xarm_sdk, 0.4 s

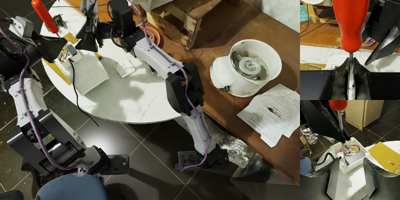R 418 262 275, -8 100 -1, 100 8 -3, 45. L 400 307 301, 78 -63 -2, -63 -78 3, 5. Camera -44 24 798, 38 -2 -92, -5 -100 0
right.set_servo_cartesian([417.5, 261.5, 275.3, -106.8, -88.5, 21.6])
right.set_gripper_position(436)
left.set_servo_cartesian([399.7, 306.8, 301.2, 121.5, -87.9, 19.6])
left.set_gripper_position(54)

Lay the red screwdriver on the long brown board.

right.set_servo_cartesian([403.7, 282.3, 261.5, -106.1, -88.5, 24.2])
right.set_gripper_position(444)
left.set_servo_cartesian([399.8, 306.9, 302.2, 129.2, -88.5, 10.6])
left.set_gripper_position(0)
